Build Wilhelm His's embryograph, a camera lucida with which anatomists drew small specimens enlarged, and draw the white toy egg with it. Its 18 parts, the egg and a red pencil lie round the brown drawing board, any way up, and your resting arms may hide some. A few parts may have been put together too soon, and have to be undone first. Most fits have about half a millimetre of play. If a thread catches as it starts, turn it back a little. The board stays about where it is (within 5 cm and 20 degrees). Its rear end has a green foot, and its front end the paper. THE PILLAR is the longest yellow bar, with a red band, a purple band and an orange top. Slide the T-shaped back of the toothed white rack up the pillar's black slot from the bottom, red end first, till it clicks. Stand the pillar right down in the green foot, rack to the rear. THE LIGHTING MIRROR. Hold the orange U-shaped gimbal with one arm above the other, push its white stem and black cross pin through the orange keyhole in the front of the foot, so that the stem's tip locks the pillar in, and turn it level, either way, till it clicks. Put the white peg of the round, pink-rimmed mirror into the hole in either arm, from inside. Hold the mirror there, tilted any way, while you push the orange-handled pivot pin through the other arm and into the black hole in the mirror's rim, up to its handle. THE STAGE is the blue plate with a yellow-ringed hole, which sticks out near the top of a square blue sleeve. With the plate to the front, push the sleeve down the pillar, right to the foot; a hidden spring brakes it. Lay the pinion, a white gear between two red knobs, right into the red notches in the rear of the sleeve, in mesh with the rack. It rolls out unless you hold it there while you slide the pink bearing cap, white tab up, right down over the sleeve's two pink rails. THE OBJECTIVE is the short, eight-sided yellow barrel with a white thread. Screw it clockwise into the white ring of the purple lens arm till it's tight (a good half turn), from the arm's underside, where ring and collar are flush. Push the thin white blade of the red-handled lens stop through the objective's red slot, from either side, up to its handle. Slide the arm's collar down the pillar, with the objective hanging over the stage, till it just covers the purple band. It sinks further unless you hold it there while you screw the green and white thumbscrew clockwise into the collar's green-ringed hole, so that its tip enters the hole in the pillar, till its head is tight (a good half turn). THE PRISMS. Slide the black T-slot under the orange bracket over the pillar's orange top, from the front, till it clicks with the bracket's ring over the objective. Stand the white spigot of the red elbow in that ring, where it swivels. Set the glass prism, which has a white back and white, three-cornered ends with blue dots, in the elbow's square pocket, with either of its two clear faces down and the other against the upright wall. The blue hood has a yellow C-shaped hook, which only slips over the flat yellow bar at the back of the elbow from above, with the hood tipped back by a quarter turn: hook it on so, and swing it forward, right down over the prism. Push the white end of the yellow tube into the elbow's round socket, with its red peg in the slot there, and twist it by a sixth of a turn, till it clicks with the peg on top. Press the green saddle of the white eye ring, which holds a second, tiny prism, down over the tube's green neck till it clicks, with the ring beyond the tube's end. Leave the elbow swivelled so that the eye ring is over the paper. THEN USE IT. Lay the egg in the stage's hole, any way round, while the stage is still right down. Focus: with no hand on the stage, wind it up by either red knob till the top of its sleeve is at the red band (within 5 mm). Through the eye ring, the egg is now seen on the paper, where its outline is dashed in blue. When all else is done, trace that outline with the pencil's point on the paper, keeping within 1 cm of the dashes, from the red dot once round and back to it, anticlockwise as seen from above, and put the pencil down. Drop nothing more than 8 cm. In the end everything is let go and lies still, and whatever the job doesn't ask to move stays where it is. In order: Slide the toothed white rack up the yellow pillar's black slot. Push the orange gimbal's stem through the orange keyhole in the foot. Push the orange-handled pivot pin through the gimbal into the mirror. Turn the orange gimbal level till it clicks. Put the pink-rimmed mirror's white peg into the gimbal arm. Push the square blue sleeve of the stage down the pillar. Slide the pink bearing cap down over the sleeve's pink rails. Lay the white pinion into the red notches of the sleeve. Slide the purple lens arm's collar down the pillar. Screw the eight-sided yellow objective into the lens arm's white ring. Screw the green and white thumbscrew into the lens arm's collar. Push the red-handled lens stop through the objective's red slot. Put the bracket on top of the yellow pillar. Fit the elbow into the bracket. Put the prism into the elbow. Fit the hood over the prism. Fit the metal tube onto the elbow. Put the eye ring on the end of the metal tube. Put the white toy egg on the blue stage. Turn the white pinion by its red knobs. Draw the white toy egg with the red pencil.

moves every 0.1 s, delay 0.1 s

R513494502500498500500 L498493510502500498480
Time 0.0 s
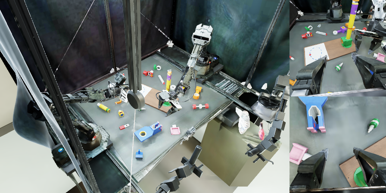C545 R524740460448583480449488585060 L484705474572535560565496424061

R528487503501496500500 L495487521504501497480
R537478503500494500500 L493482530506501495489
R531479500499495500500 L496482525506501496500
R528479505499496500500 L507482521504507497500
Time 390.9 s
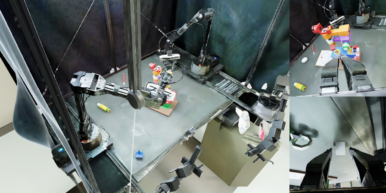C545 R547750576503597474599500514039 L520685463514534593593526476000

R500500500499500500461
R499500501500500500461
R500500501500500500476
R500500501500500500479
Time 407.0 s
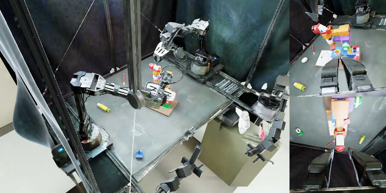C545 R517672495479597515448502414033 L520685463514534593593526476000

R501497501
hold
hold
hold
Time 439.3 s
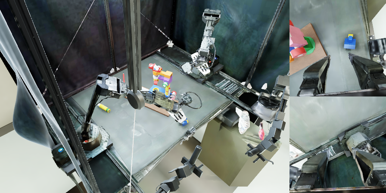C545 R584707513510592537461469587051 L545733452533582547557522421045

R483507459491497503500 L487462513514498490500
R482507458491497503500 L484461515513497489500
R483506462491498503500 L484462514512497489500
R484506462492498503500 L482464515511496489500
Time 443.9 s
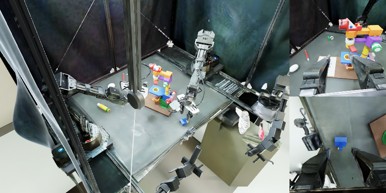C545 R556738448492599494454501589051 L495692479538522590592499462045

R499521501
R500519501
R500520502
R500521503
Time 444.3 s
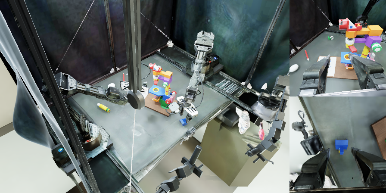C545 R556741447491599494456502590051 L495692479538522590592499462045

R500522504502502499500
R500518505502502499500
R501519506503501499500
R501521507504501499500
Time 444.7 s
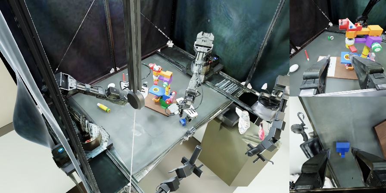C545 R555743447491599493456503590051 L495692479538522590592499462045

R502522507504501498500
R502521507504501498500
R502518507504501499500
R502516507503501499500
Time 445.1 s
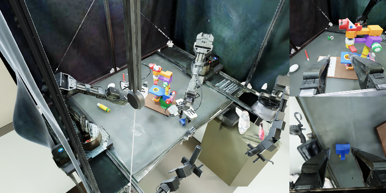C545 R555745447492599494456502590051 L495692479538522590592499462045

R503514506503501499500
R503514507503501499500
R503514507504500499500
R503513507503500499500
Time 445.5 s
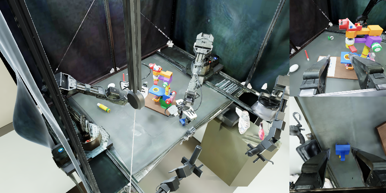C545 R555746447492599494457502590051 L495692479538522590592499462045

R502510505
R501506503
R501504502
hold
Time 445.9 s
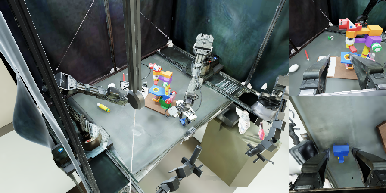C545 R555749448492600496457500590051 L495692479538522590592499462045

hold
hold
R500500499500500500460
R500500500500500500460
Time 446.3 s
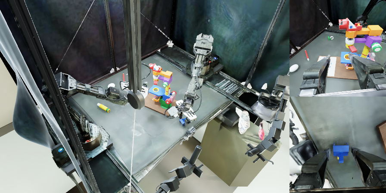C545 R556749449492600496457500590044 L495692479538522590592499462045

R500500500501500500463
R500500500500500500466
R500500499500500500466
R500499499500500500466
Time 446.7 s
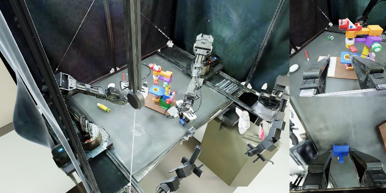C545 R556749449492600496457500590035 L495692479538522590592499462045

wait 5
R503485501501500500490
R506471502502499499490
R509455505504497505490
R513441505504496511490
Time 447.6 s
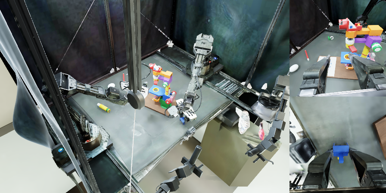C545 R556746451493600501457496590035 L495692479538522590592499462045

R514440507505495517490
R512446508505496520490
R506449510505497522490
R503448511504498523490
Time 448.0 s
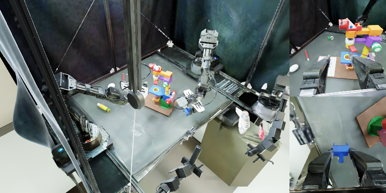C545 R560730454474596510456479587035 L495692479538522590592499462045

R502446511502500523490
R502445511500501523490
R500445512499502523490
R498447514498503524490
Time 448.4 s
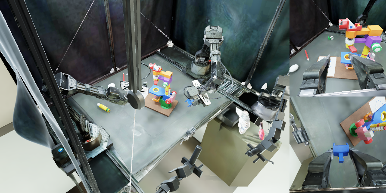C545 R561714457449585513464465586035 L495692479538522590592499462045

R496449515497504524490
R493451516497505523490
R490453517496506523490
R488455517495507522490
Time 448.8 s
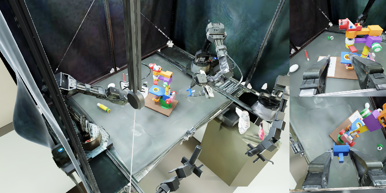C545 R559697461429568515480459589035 L495692479538522590592499462045

R486458518494508522490
R485460519494508522490
R483463520494508522490
R481465520494509522490
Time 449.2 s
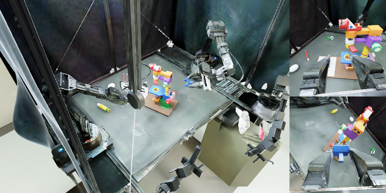C545 R554684467415549519499463593035 L495692479538522590592499462045

R478468521494509522490
R476471522495509522490
R471473524495510522490
R468476526495510522490
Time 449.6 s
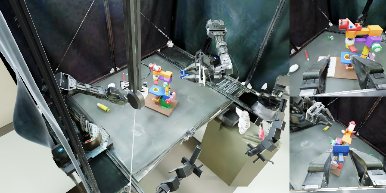C545 R547675473407528525517472594035 L495692479538522590592499462045

R466480527497510522490
R465483527498510522490
R477488519499506515490
R477491519500505515490
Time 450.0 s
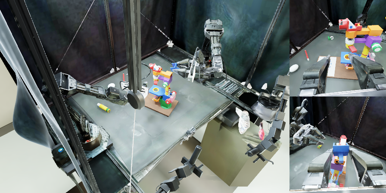C545 R535669481407506535534483593035 L495692479538522590592499462045

R476491520500505517490
R481493517501505514490
R480493517501504514490
R483495514502502515490
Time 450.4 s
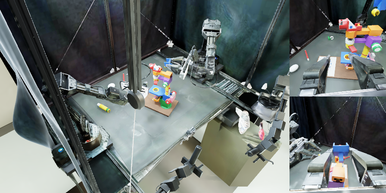C545 R528665487409491540541491591035 L495692479538522590592499462045

R485496513502501515490
R489503510503501511490
R494509506503500507490
R497512503503500505490
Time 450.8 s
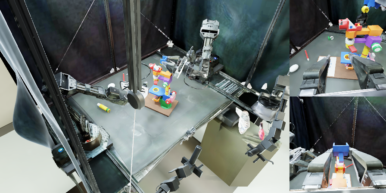C545 R523665490412478541543498590035 L495692479538522590592499462045

R498511502502500504490
R498511503502500503490
R498509503502500503490
R498510503502500503490
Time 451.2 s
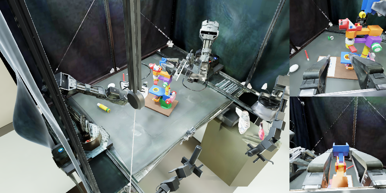C545 R523668491412474541542499591035 L495692479538522590592499462045

R499509503502500503490
R499506503
R499503502
R499502502
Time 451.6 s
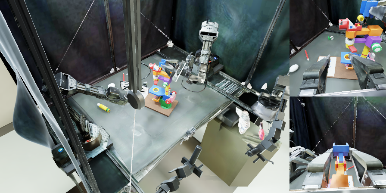C545 R522670491413472540542500591035 L495692479538522590592499462045

R499502502
R500502502
R500501502
hold
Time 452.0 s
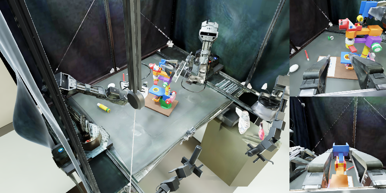C545 R522670491413472540542499591035 L495692479538522590592499462045

hold
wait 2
R500500499499499497490
R500499499498498495490
R501501499498498495490
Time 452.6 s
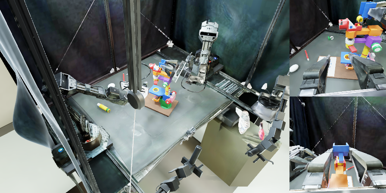C545 R522671491412473540542498591035 L496692479538522590592499462045

R502501501498499497490
R502501501
R502499500
R502497499
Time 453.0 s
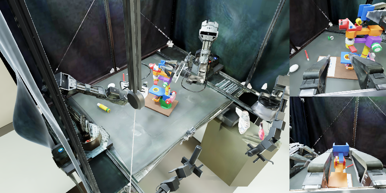C545 R522672492412476540542497591035 L496692479538522590592499462045

R502497499
R502497499
R502498499
R502498499
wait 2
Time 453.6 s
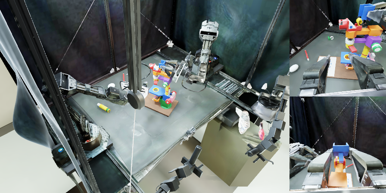C545 R522672492411476539541498591035 L496692479538522590592499462045

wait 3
R499501501
R499503501
R499505502
R499506501
R500506501
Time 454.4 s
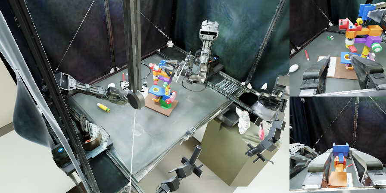C545 R522672492411476539541499591035 L496692479538522590592499462045

R500508500
R500508500
R499509500
R500510500
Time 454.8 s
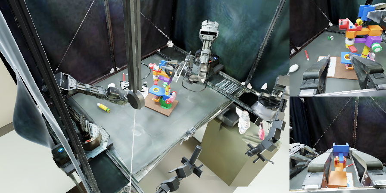C545 R522673492411477539541500591035 L496692479538522590592499462045

R500511500
R500511500
R499512499
R499512499
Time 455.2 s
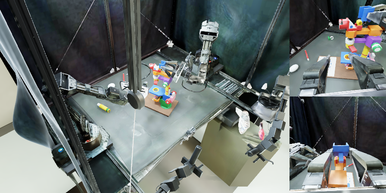C545 R522673492411476539540501591035 L496692479538522590592499462045

R499511499
R499512499
R499512499
R499511500
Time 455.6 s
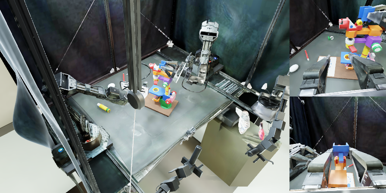C545 R523673492412475540540502591035 L496692479538522590592499462045

R499511500
R499511500
R499510500
R499511500
R499510500
R499510500
R499511500
R499511500
R499511500
R499508499503499498490
R499505499504499499490
R499503499504498499490
R499501499505498498490
